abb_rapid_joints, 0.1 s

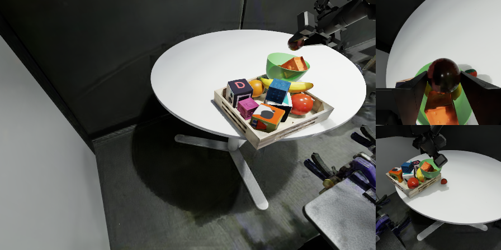R joints -13 131 130 -47 -21 15, 592 -71 191, 69 21 -69, -16 -89 -42, 49. Camera 148 554 482, 65 -25 -72, -43 -90 -8
MoveAbsJ [-12.7,131.1,130.2,-46.7,-20.6,14.5], vmax, fine, tool0;
g_MoveTo 49.4;

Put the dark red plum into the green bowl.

MoveAbsJ [-10.3,132.1,131.2,-47.3,-19.7,9.5], vmax, fine, tool0;
g_MoveTo 45.4;
